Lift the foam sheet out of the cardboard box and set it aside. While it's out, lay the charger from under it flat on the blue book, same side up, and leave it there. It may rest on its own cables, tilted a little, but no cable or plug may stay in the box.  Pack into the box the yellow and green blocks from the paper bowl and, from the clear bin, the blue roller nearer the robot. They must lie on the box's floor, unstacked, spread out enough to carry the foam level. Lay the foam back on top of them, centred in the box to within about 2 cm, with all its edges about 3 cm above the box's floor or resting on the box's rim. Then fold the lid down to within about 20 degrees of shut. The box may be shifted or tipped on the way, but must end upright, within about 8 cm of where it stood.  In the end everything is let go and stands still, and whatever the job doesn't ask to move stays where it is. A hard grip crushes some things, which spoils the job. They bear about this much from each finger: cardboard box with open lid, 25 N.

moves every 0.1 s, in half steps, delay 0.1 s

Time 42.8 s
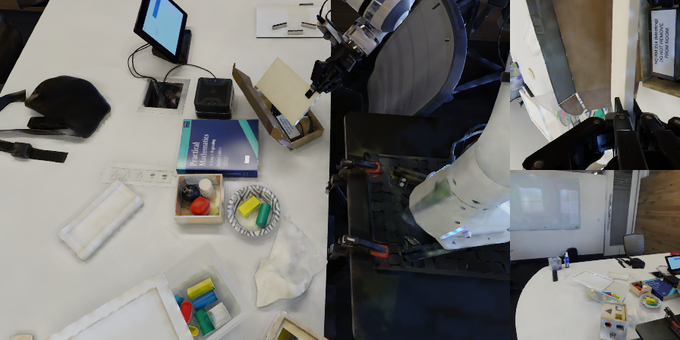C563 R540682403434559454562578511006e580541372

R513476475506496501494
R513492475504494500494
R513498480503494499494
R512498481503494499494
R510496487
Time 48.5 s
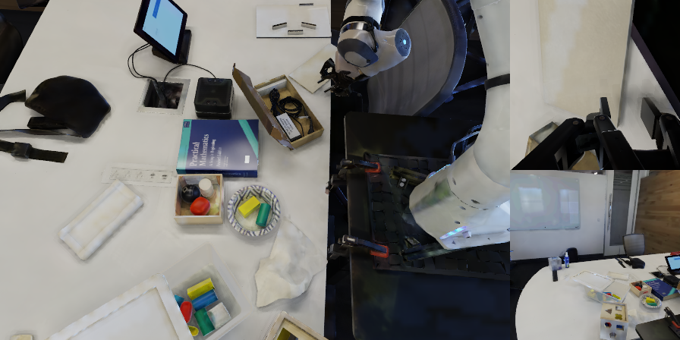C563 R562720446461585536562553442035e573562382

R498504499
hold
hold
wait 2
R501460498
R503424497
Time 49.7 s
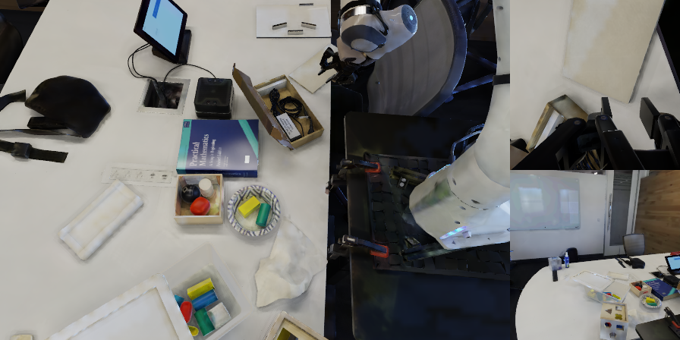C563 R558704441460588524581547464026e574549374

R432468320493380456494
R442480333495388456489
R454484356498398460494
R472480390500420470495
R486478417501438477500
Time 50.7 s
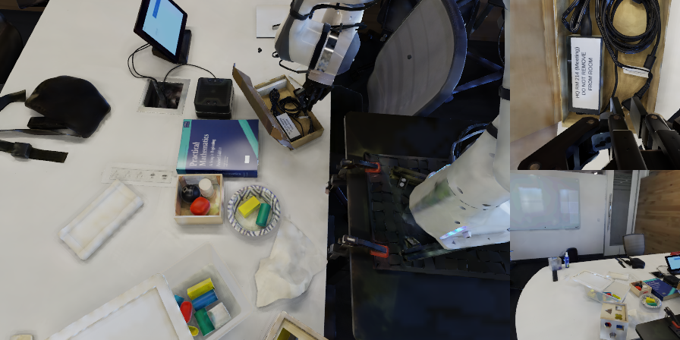C563 R542702406484598491588518545014e563540357

R511480496
R506480496
R502486494
R502492496
hold
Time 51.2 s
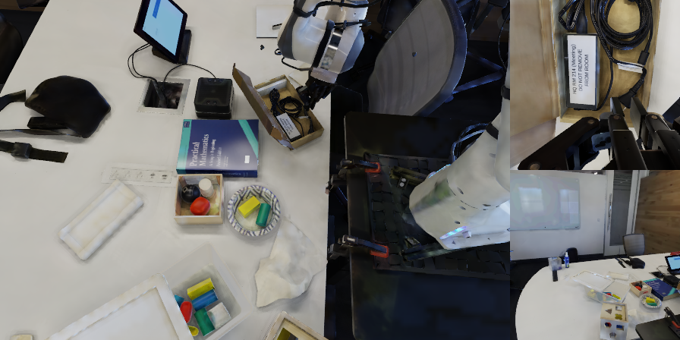C563 R543700406485598492588517544014e564538356

hold
R500504504
R500504504
R500504504
R498504504
R498504504
R498504504
R498504504
R498504504
R494540499
R490576498
R485600494
R483614495
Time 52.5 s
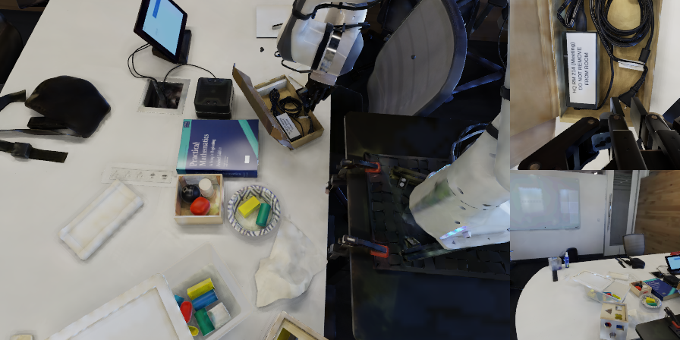C563 R543702405485599492589517543014e563540357

R486602498
R485584504
R484566506502498505500
R483554508501498507500
R482548505501498507500
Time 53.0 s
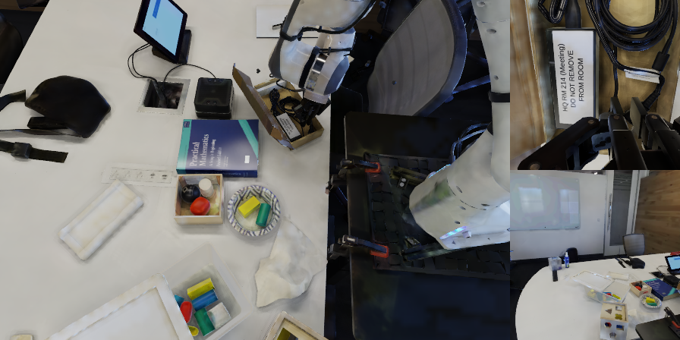C563 R542717403487599492589515543014e557552363

R483548504502498505500
R486538503
R488528502
R490518502
R492510503
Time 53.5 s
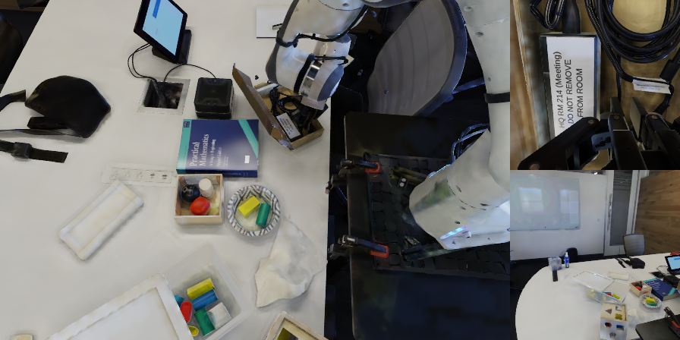C563 R541723403487599492589515543014e555557366

R492508503
R495506502
R497506501
hold
hold
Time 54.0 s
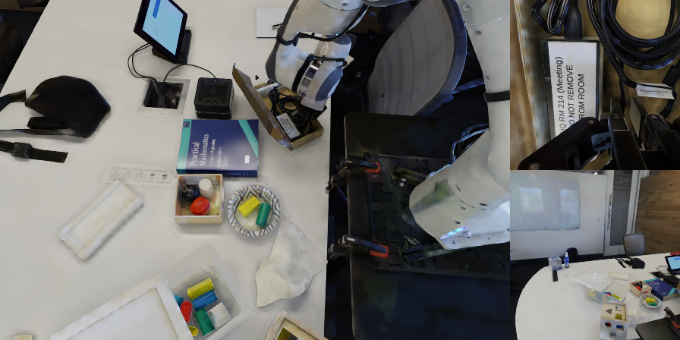C563 R540724404485599492588517544014e556558367

hold
hold
R499500497500500500486
R498500499500500500486
R499500497500500500488
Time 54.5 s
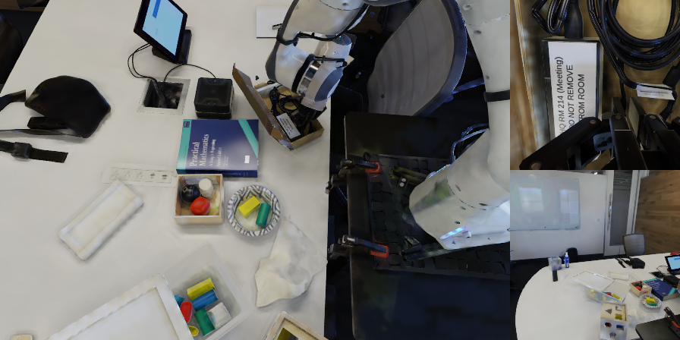C563 R540724404485599492588517544003e556558367

hold
R504486500
R504472502
R507458503
R512446503
R518438504
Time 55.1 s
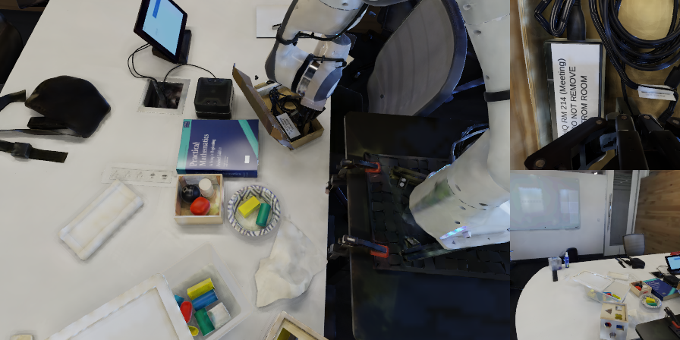C563 R539724405484599493588517544003e556558367

R523434501
R525434498
R526436496
R522448490494502499497
R517458486494502499497
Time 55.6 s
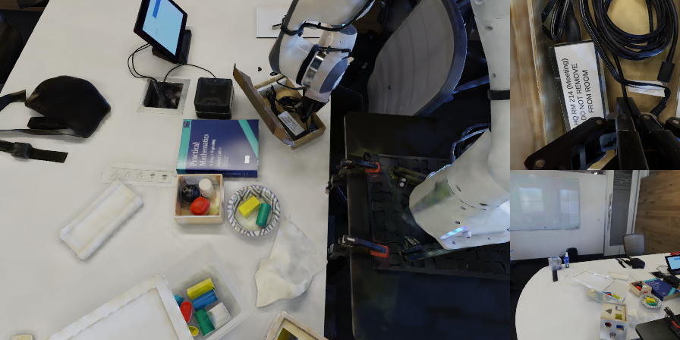C563 R542717408484599495588516545003e558553365

R512468483494504499514
R510474482494504499514
R494470478495492496527
R482466472496480494517
R468462469499472493528
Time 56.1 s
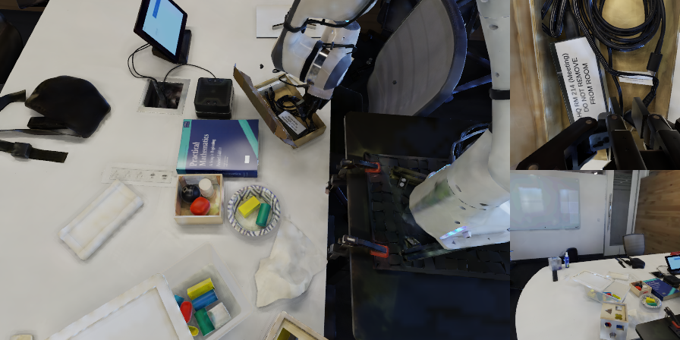C563 R542714407486599494586515549024e558550363

R459464465501468492521
R463466464501468492523
R468468469501470492514
R484474478501480494512
R497480486498490495500
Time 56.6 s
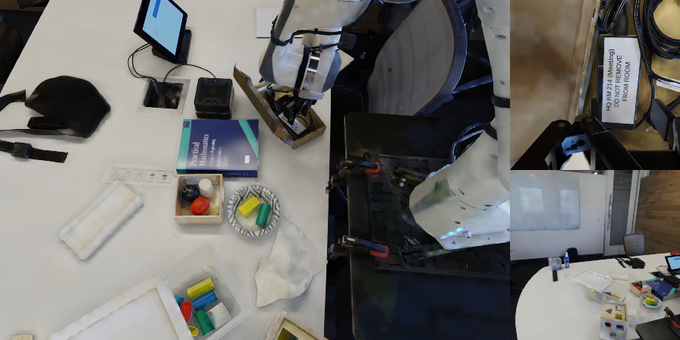C563 R535711403491599494575511565055e555548356

R507484490
R511486494
R509488493
R506488492
R504488491
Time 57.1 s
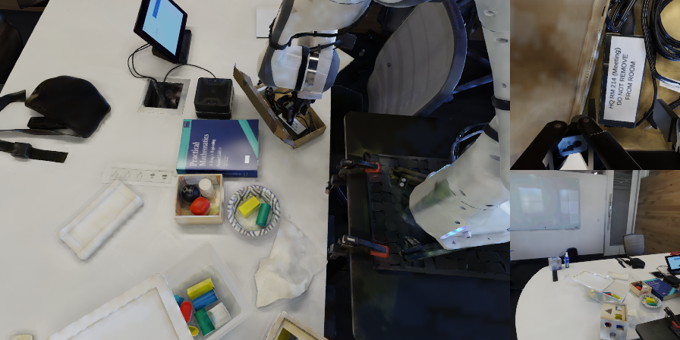C563 R535710403493600494573510568057e554547354

R501490492
R500494496
hold
hold
hold
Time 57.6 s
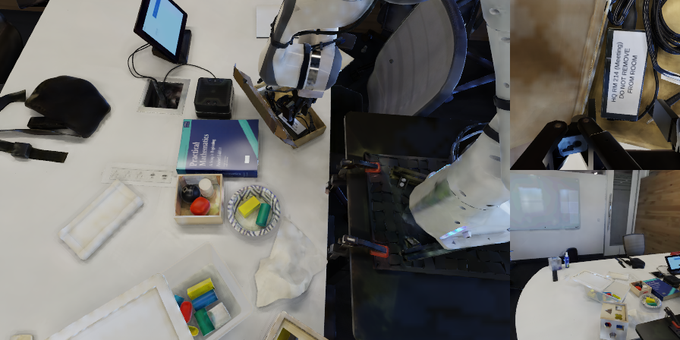C563 R535708401493599493573510567057e554546354

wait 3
R511522494503504499500
R523542488503508499500
R523552488503508499500
R518558493505506498500
R511556500
R500554504
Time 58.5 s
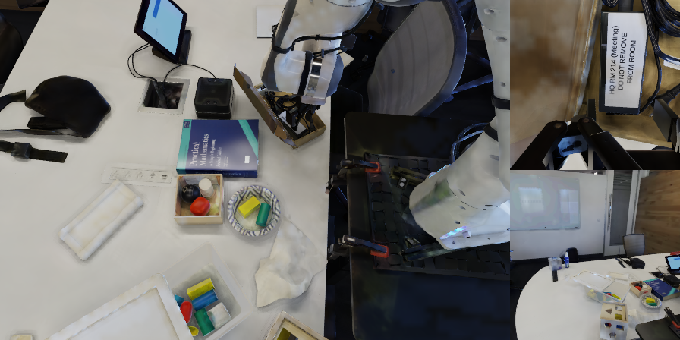C563 R539713399494600492576510564057e554548355

R492552509
R488552512
R489554515
R490556513
R492546514
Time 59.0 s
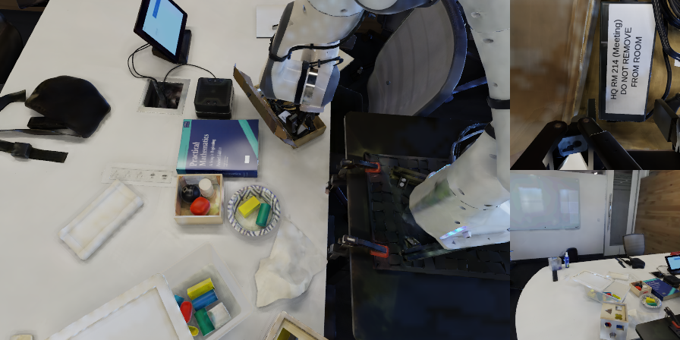C563 R539719398495600493577509563057e552553358

R493536512
R493526512
R493520512
R493516512
R493516510
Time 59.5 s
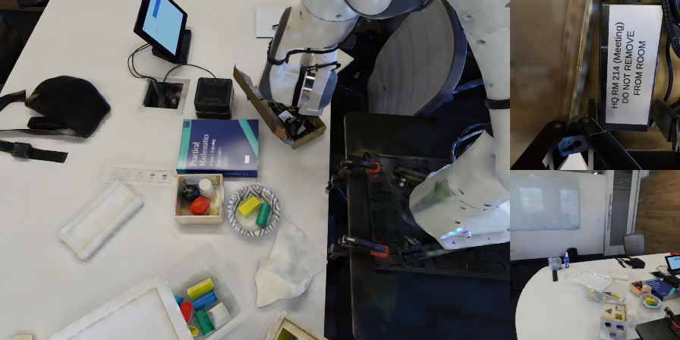C563 R538722398494600493577509563057e551556360

R496516509
R499514506
R500508504
R501502503
hold
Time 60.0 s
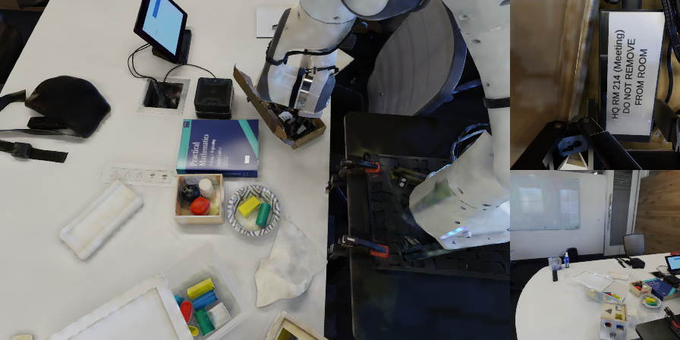C563 R538724399494600495576508564057e551558362

hold
hold
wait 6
R500496500498500499460
R500496500498500499460
R500496500498500499460
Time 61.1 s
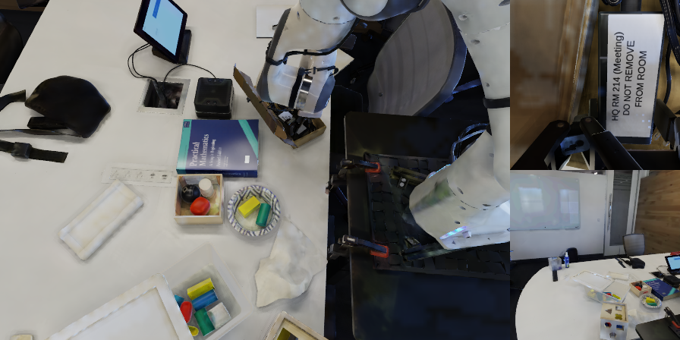C563 R538724399494600495576508564051e551558362

R501498498498500499460
R503482499498500499460
R504466500498500499460
R504450500
R505436498
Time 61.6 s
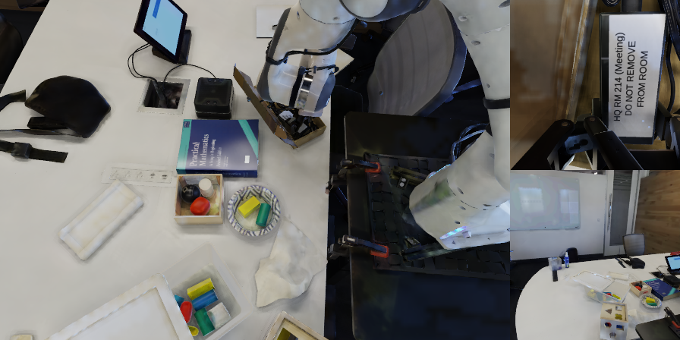C563 R538723400494600495576508565049e551557361

R506426496
R509420493
R510416491
R511416490
R508408491497498501490
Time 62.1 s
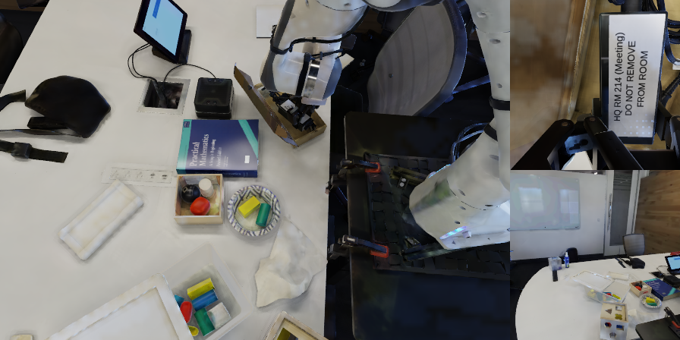C563 R539713402494600496576507565049e553549355

R508400491497492501490
R504368491497482501490
R501340494497474501490
R497316492497468503490
R494302489496466505490
